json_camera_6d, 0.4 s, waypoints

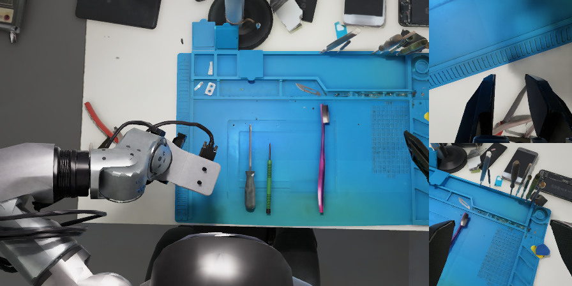R 302 -23 660, -30 -69 66, 93 -36 4, 82. L -68 37 803, 16 15 98, -36 93 -9, 27. Camera 865, -3 -8 -100
{"right": {"position": [0.302, -0.023, 0.660], "rotation": [-0.209, -0.631, -0.747, 0.932, -0.360, 0.044], "gripper": 0.082}, "left": {"position": [-0.068, 0.037, 0.803], "rotation": [0.920, 0.335, -0.201, -0.358, 0.930, -0.086], "gripper": 0.027}}

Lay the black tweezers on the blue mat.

{"right": {"position": [0.302, -0.023, 0.660], "rotation": [-0.209, -0.631, -0.747, 0.932, -0.360, 0.043], "gripper": 0.082}, "left": {"position": [-0.155, 0.012, 0.806], "rotation": [0.879, -0.476, -0.023, 0.471, 0.876, -0.098], "gripper": 0.022}}
